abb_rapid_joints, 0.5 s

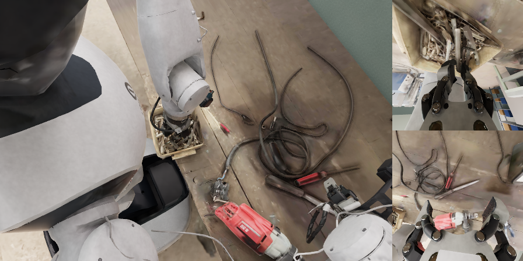R joints -46 -18 72 -114 -15 15 80, 460 -348 220, 55 14 -82, 26 -97 1, 120. L joints -44 -92 42 -119 -140 33 7, 191 5 68, -16 -6 -99, 31 -95 0, 9. Camera 145 -233 775, 14 30 -94, 91 -42 0
T_ROB_R: MoveAbsJ [-46.3,-18.2,71.7,-114.0,-15.2,14.6,79.7], vmax, fine, tool0;
T_ROB_R: g_MoveTo 120.2;
T_ROB_L: MoveAbsJ [-43.9,-91.7,41.7,-119.4,-140.1,33.2,7.4], vmax, fine, tool0;
T_ROB_L: g_MoveTo 9.5;

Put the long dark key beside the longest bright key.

T_ROB_L: MoveAbsJ [-50.5,-79.4,42.8,-126.7,-130.0,38.2,0.6], vmax, fine, tool0;
T_ROB_L: g_MoveTo 0.0;
